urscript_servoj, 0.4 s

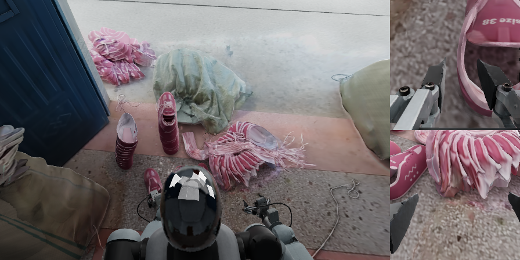R joints -117 49 43 114 31 -2 -6, 303 -339 282, 79 21 -57, 27 -96 2, 92. L joints 69 -80 -4 -82 -35 14 -53, 398 242 95, 56 40 -72, 41 -89 -17, 33. Camera -105 5 1588, 55 -4 -83, -6 -100 1
servoj([-2.0437, 0.8614, 0.7486, 1.9935, 0.5497, -0.0297, -0.1134]) # right
rq_move(0) # right
servoj([1.2001, -1.3949, -0.0664, -1.4370, -0.6105, 0.2401, -0.9276]) # left
rq_move(165) # left

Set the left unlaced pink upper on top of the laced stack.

servoj([1.1296, -1.3664, -0.0315, -1.3288, -0.6560, 0.2034, -0.9058]) # left
rq_move(199) # left
